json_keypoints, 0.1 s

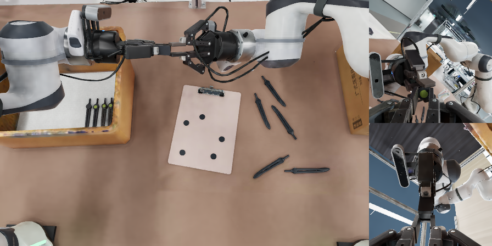R 493 43 355, -37 82 43, -71 4 -70, 20. L 494 66 354, 2 -100 -9, -71 -8 70, 20. Camera 134 -24 853, 33 7 -94, 4 -100 -6
{"right": {"points": [537.2, -55.9, 304.3, 506.7, 42.2, 369.4, 478.5, 43.9, 341.4]}, "left": {"points": [491.7, 185.2, 364.4, 480.0, 64.2, 367.9, 508.3, 67.3, 339.7]}}

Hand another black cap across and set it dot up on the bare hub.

{"right": {"points": [538.0, -57.1, 302.7, 500.9, 41.8, 360.5, 486.8, 42.7, 346.5]}, "left": {"points": [492.0, 184.1, 364.9, 486.5, 63.8, 361.9, 500.7, 65.2, 347.5]}}
